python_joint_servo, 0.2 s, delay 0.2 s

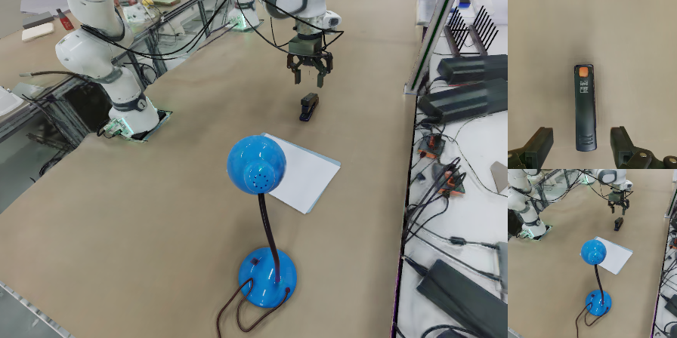R joints -3 34 31 -96 -21 125 -51, 630 263 130, 2 1 -100, 100 -6 2, 63. Camera 851 -542 648, -35 55 -75, 90 42 -12
arm.servo_j([-0.058, 0.594, 0.536, -1.668, -0.366, 2.187, -0.885])
arm.gripper.move(0.063)

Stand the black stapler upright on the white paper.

arm.servo_j([-0.025, 0.635, 0.532, -1.593, -0.367, 2.132, -0.879])
arm.gripper.move(0.064)
